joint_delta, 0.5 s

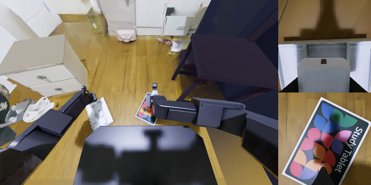R joints -35 20 85 -101 -63 -80 38, 471 -67 208, 43 1 -90, 0 -100 -1, 0. L joints 17 -31 -28 60 52 31 -52, 519 407 99, 18 11 -98, 47 -88 -2, 49. Torso joints 330. Base. Camera 217 26 761, 50 0 -86, 0 -100 0

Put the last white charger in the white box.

L509512505460506488519489 B500500500
